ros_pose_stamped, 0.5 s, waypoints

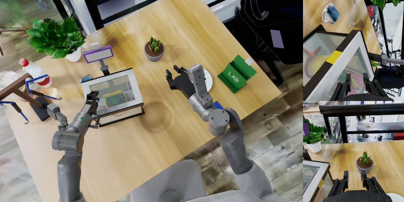R 513 -56 295, 90 34 -26, 35 -94 0, 26. L 500 243 204, 75 -25 -61, 58 -19 80, 26. Camera 177 83 1025, 31 -6 -95, -18 -98 0
right_pose: {position: {x: 0.5135, y: -0.0558, z: 0.2949}, orientation: {x: -0.781, y: -0.144, z: -0.598, w: 0.108}}
right_gripper: {position: 0.0259}
left_pose: {position: {x: 0.5000, y: 0.2426, z: 0.2040}, orientation: {x: 0.727, y: 0.524, z: 0.258, w: 0.360}}
left_gripper: {position: 0.0257}

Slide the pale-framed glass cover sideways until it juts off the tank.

right_gripper: {position: 0.0260}
left_pose: {position: {x: 0.4936, y: 0.2909, z: 0.2011}, orientation: {x: 0.727, y: 0.526, z: 0.258, w: 0.357}}
left_gripper: {position: 0.0260}
